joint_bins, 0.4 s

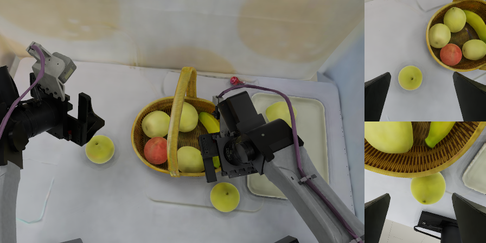R joints 24 75 59 -59 -6 13, 200 -110 120, 19 20 -96, 23 -96 -16, 86. L joints 13 68 68 -50 40 23, 293 196 243, 64 -51 -58, -50 -84 19, 87. Camera 3 4 864, 40 -2 -92, -1 -100 2

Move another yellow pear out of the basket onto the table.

114 167 160 119 98 119 255 128 128 128 128 128 128 255
